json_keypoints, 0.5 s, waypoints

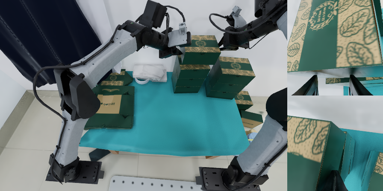R 462 -271 267, 43 38 -82, 21 -92 -31, 0. L 457 -112 264, 34 -78 -53, -86 -3 -51, 36. Camera -22 6 623, 55 5 -83, 5 -100 -3
{"right": {"points": [410.1, -316.7, 365.4, 460.2, -262.0, 270.6, 464.5, -280.5, 264.3]}, "left": {"points": [415.7, -18.7, 327.6, 432.5, -113.1, 250.1, 481.0, -111.2, 278.9]}}

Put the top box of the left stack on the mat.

{"right": {"points": [408.8, -310.3, 369.5, 457.7, -251.7, 276.3, 462.4, -269.9, 269.5]}, "left": {"points": [413.2, -22.4, 328.3, 429.9, -117.6, 252.0, 477.9, -115.8, 280.5]}}
